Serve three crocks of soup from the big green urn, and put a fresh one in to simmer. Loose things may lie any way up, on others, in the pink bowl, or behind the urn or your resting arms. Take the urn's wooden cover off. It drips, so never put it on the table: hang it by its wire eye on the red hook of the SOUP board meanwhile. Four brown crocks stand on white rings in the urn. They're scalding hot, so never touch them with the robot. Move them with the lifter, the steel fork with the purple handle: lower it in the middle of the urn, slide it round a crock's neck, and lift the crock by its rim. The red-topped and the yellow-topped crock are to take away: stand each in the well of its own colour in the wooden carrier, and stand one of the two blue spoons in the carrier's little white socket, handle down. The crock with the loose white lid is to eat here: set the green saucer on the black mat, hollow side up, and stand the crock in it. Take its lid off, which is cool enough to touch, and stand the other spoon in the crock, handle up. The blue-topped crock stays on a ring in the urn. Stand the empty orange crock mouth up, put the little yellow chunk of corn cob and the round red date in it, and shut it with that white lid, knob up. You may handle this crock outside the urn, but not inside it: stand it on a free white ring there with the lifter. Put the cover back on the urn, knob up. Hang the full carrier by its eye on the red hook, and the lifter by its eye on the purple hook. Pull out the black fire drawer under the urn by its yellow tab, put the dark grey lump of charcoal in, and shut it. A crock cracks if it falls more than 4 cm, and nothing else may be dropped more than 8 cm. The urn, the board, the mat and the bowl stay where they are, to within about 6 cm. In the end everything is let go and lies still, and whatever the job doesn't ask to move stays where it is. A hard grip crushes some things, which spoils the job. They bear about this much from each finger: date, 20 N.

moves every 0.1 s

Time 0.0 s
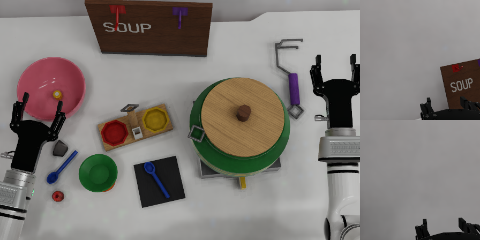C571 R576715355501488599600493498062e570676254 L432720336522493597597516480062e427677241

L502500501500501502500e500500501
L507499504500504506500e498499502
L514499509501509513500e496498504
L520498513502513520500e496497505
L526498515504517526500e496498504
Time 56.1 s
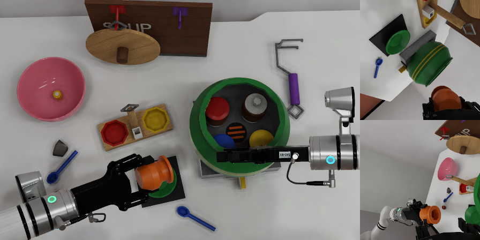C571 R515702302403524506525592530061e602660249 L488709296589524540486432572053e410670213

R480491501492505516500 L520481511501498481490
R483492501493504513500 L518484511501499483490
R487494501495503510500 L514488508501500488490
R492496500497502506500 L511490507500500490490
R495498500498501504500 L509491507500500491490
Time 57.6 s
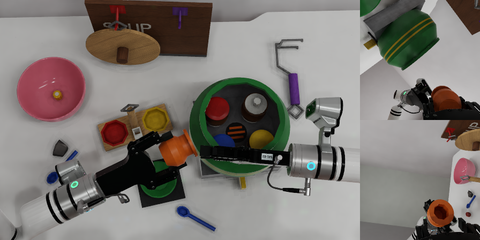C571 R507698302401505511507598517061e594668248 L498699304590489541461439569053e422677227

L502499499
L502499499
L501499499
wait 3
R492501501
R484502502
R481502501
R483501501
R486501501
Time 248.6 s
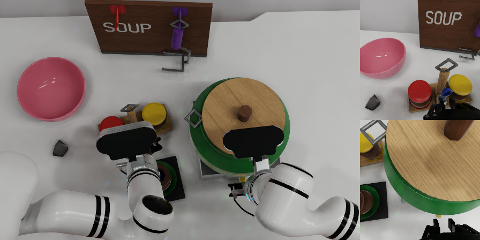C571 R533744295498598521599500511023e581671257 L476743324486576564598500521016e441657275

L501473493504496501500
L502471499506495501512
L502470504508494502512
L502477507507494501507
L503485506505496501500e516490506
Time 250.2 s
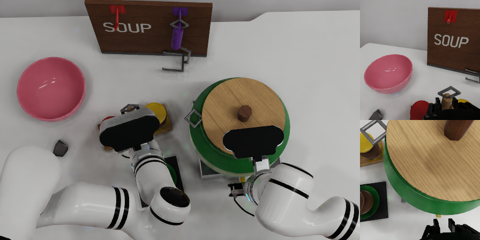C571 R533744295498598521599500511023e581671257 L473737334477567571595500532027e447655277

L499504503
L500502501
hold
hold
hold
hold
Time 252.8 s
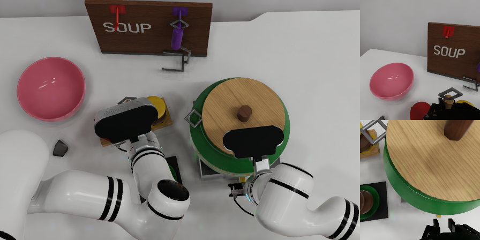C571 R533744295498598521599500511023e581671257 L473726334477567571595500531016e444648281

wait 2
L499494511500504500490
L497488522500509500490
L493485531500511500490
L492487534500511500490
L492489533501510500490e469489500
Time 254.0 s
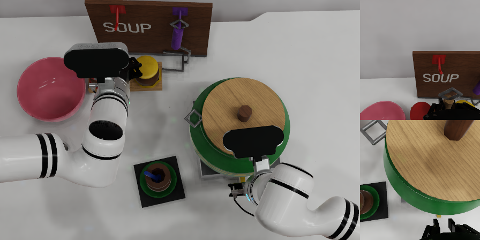C571 R533744295498598521599500511023e581671257 L469719358499567575600500502016e426637283

L496500509e491505495
L497501507500502499490
L499501506
L498500507500502500490
L498500507500503500490
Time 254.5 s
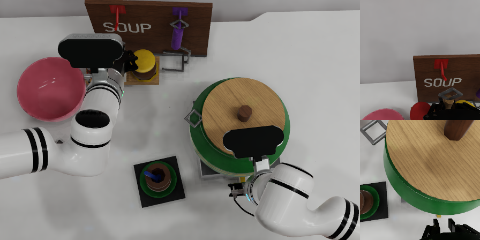C571 R533744295498598521599500511023e581671257 L468719362502567575600500498016e423638282

L499500507
L498501505
hold
Le497504498
Le497504498
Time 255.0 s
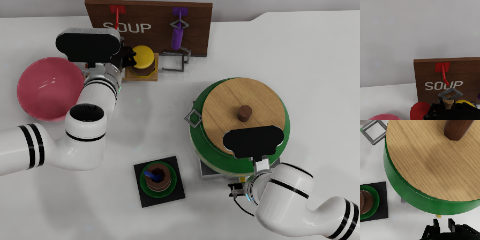C571 R533744295498598521599500511023e581671257 L467719363503566575600500496016e423638282

L501501498
hold
hold
hold
hold
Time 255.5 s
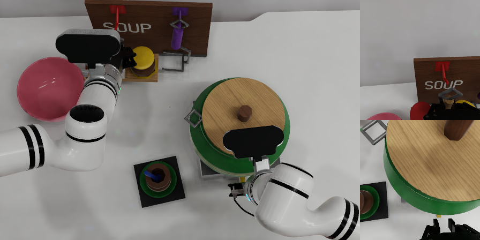C571 R533744295498598521599500511023e581671257 L467719363503567575600500497016e422638281

hold
hold
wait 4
L500501503500501500490
L501501506
L499501508
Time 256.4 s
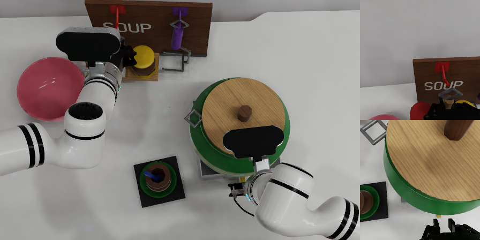C571 R533744295498598521599500511023e581671257 L467719364503567575600500496016e423638282

L500500506
L502500506499500500490
L502501507
L502500507
L501501506
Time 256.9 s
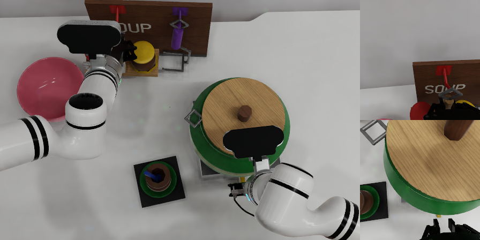C571 R533744295498598521599500511023e581671257 L467720367503567574600500496016e425638282

L501501507
L501500506499500500490
L501501505
L502502506e504505499
L501504507499500500490e504507499
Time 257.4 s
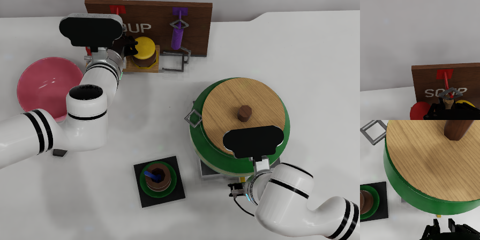C571 R533744295498598521599500511023e581671257 L468721370503568573600500495016e426638283

L500505506
L499505505
L501505505
L502506504
L502505503
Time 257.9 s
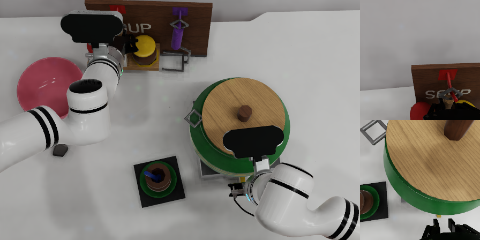C571 R533744295498598521599500511023e581671257 L468723372503569573600500496016e429640283

L501504502
L500502502
hold
hold
hold
R500508502
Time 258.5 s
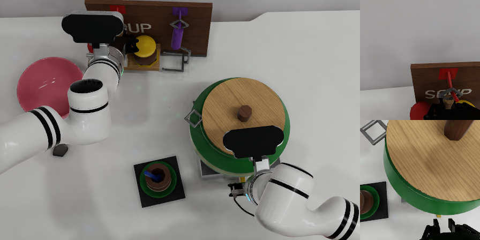C571 R533744296498598521599500511023e581671257 L468724373503569573600500496016e429641283

R500516504
R500521504
R499523504
R499520503
R499515502
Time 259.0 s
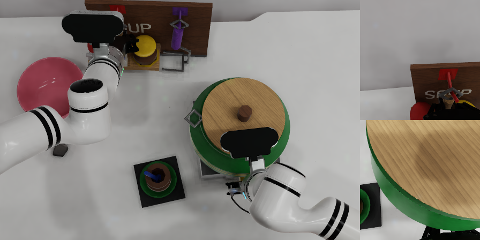C571 R532754298498598521599500511023e580672255 L468724373503569573600500496016e429641283

R499509501
R500506500e503496505
R500503500500500500494e504496505
R501500502500499500494
hold
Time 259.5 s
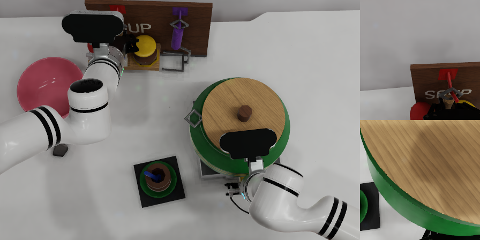C571 R532756298498598520599500511018e581672256 L468724373503569573600500496016e429641283

hold
hold
hold
R500500500500500500482
R500500500500500500482
R500500500500500500491
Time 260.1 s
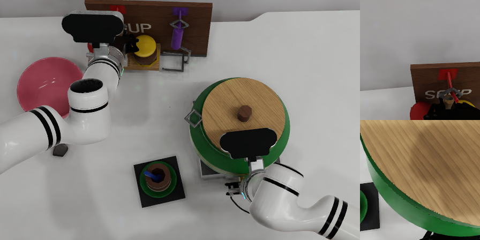C571 R532756298498598520599500511010e581672256 L468724373503569573600500496016e429641283

R500500500500500500491
R500500500500500500491
R501500495
R501500489
R502500480
R502500476
R502500483
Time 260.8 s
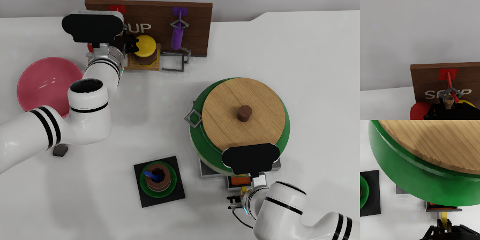C571 R533756291498598520599500511010e583673252 L468724373503569573600500496016e429641283

R502500486
R502500485e507498497
R502500486e507497499
R501500489
R501500491
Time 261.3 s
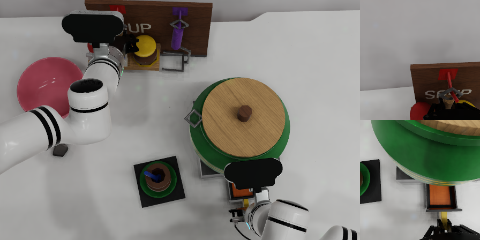C571 R534756284497598520599500511010e585672250 L468724373503569573600500496016e429641283

R501500491
R501500492
R501500492e505496504
R501500492e505495506
R501500495
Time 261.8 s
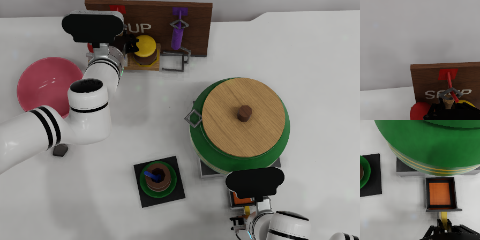C571 R534756281497598520599500511010e587671250 L468724373503569573600500496016e429641283

R501500498
hold
hold
R501500499500500500514 L500500500499500500514
R501500499500500500514 L500500500499500500512
R501500499500500500512 L500499500500500500510
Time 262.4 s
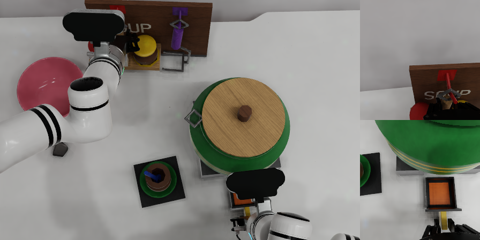C571 R534756280497598520599500511022e587671250 L468724373504569573600500495026e429640283

L498501499
R500494500e501497507 L498496493
R500487500e502495510 L498490487
R506479501 L495486480497501501500
R512475501 L490484476494501502500
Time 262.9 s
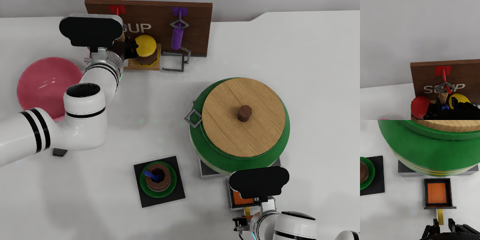C571 R536750280497598520599501511023e590669252 L467720366504571570600501494027e425637283

R523478501500500499476 L485489476491502503515
R531482500500500499476 L484493477488504503515e481478498
R528488499500501499488 L486497483490503502509e486485498
R528491498 L486499484491502501500
R531491498 L485502480489504502500
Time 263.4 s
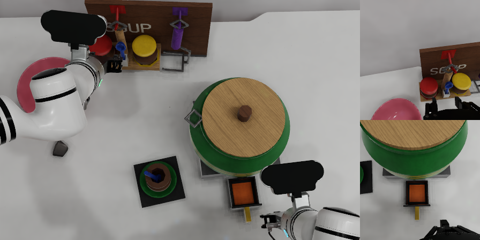C571 R549742280497598521599500512000e601661249 L460719355504583555599503487041e417627282

R535492499e526481476 L484501481489504502500
R534492499e523481475 L482502479488504502500
R533493496 L478504475487504502500
R528494497 L480504478489503502500
R519495498 L480507478491503501500
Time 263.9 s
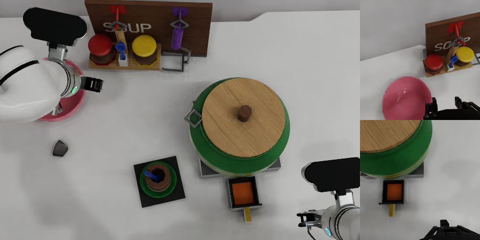C571 R564738281498598521599500511000e612651241 L451721343505593536597503477041e411621280

R512496499 L480509475492504500500
R511497499 L477511472491504500500
R507499499 L479513473494505499500
R502500499 L479515474497505499500
L479517473497506499500
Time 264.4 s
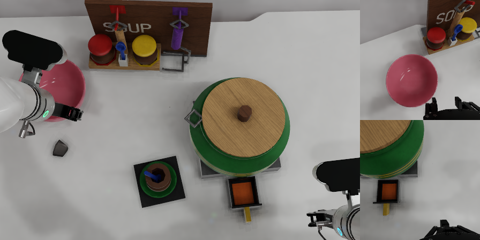C571 R567737280498598521599500511000e615647238 L441727330509596526594500466041e403622273

L487511483498503499500
L488514485500502498500
L487519482503505498500
L480525475502505498500
L489515484501504498500
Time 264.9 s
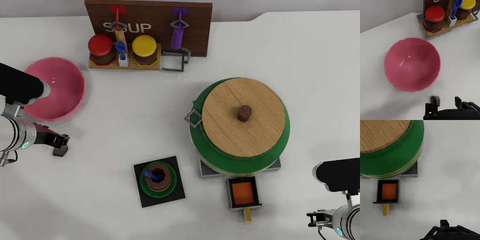C571 R567737280498598521599500511000e615647238 L434736321514595527591498459041e395626265

L491515489503503499500
L494516491505504498500
L492519485503503498500
L495515490502503498500e492515484
L498512492502503499500e494514486
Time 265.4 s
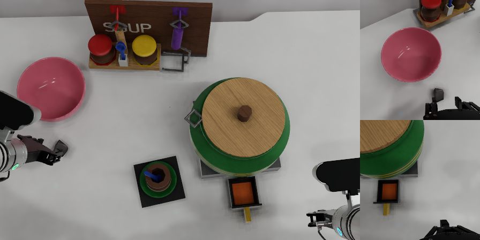C571 R567737280498598520599500511000e615647238 L430743316517593532588499453041e391631257

L498508494
L500507495501501499500
L501506497502501498500
L498507496
L498508496501501500500
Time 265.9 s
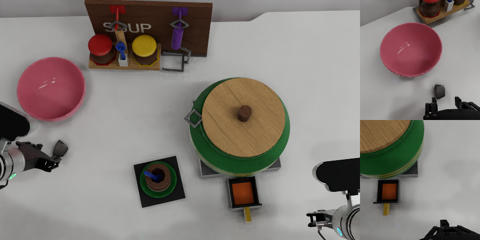C571 R567737280498598520599500511000e615647238 L429746314519592534588500452041e390634254

L499508497502502500500
L500506496
L499503497
hold
hold
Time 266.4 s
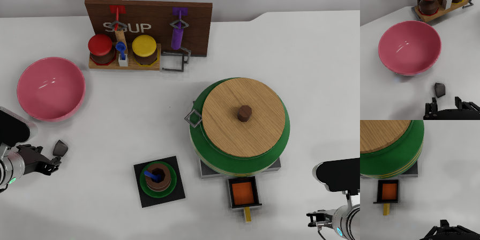C571 R567737280498598520599500511000e615647238 L429748314520591536587500451041e390636253

hold
L504506505
L507511511
L511515514
L511518514
L509517509
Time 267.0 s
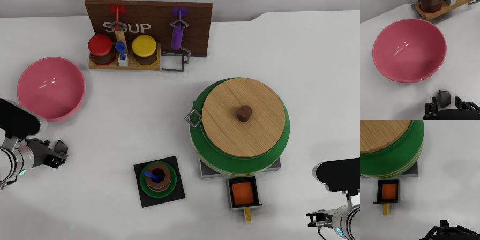C571 R567737280498598520599500511000e615647238 L431755319519592536587501451041e394641257

L508514506e509516501
L505509503e505513498
L503506501
L501503500499500499496
hold
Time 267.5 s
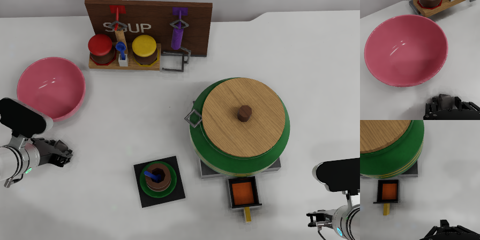C571 R567737280498598520599500511000e615647238 L433759320520592535587500451039e397645258

L502499501
hold
hold
hold
L501500500500500500462
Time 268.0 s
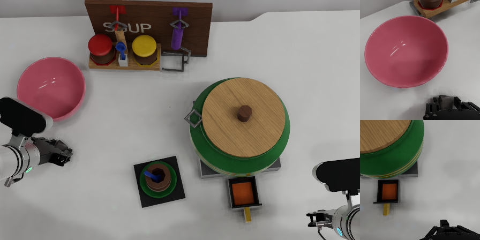C571 R567737280498598520599500511000e615647238 L433758320520591535587500451031e397645258

L501500500500500500462
L501500500500500500475
L501500499500500500475
L500500500500500500475
L499495500
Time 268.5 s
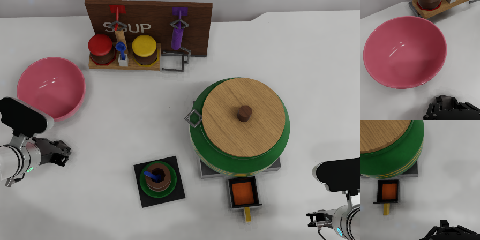C571 R567737280498598520599500511000e615647238 L433758320520591535587499451025e397644258

L499490500
L499480502
L499472503
L497475503
L497482503
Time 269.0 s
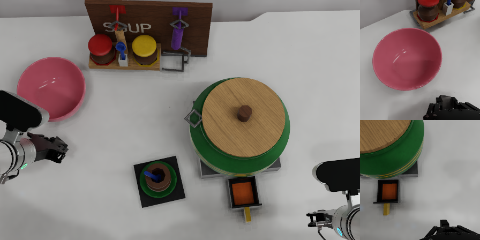C571 R567737280498598520599500511000e615647238 L433749320520592535587499451025e393638257

L498491502
L499496503e498501496
L499499501e499503496
hold
hold
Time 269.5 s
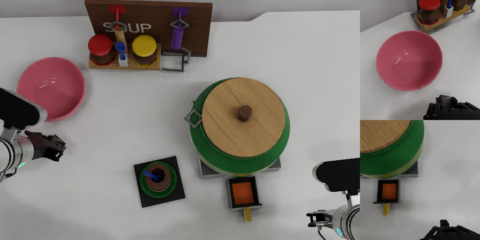C571 R567737280498598520599500511000e615647238 L433747320520592535587500451025e393638257

hold
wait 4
L509500490497500503490
L518500480493500505490
L527499477492502506490
L526499477492502507490
